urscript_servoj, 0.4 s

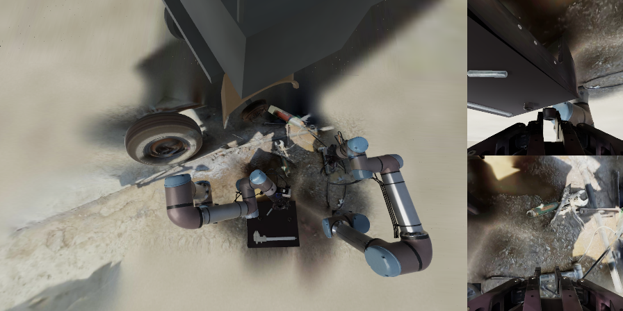R joints 103 -101 103 -92 -89 105, 372 -255 301, 0 1 -100, 100 -3 0, 24. L joints 12 -95 131 -169 -126 33, 80 -15 271, -47 -66 -58, 82 -58 0, 20. Camera 90 299 1480, 22 1 -97, 5 -100 0
servoj([1.7912, -1.7607, 1.8016, -1.6135, -1.5592, 1.8322]) # right
rq_move(185) # right
servoj([0.2107, -1.6627, 2.2896, -2.9437, -2.2049, 0.5828]) # left
rq_move(197) # left

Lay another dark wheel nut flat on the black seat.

servoj([0.1784, -1.6059, 2.2994, -3.0262, -2.1823, 0.5533]) # left
rq_move(255) # left
